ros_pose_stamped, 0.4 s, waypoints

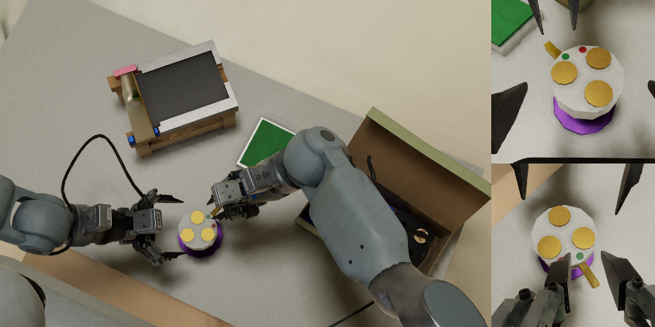R 307 -34 151, -39 48 -79, 73 68 5, 29. L 254 3 135, 39 -67 -64, -86 -51 1, 101. Camera 140 -180 1380, 22 10 -97, 41 -91 0
right_pose: {position: {x: 0.3065, y: -0.0339, z: 0.1510}, orientation: {x: -0.369, y: -0.870, z: -0.153, w: 0.287}}
right_gripper: {position: 0.0288}
left_pose: {position: {x: 0.2539, y: 0.0033, z: 0.1351}, orientation: {x: 0.787, y: -0.447, z: 0.367, w: 0.214}}
left_gripper: {position: 0.1007}

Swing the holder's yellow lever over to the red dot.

right_pose: {position: {x: 0.3346, y: -0.0421, z: 0.1364}, orientation: {x: -0.267, y: -0.924, z: -0.078, w: 0.264}}
right_gripper: {position: 0.0255}
left_pose: {position: {x: 0.2535, y: 0.0008, z: 0.1336}, orientation: {x: 0.786, y: -0.451, z: 0.367, w: 0.211}}
left_gripper: {position: 0.1013}
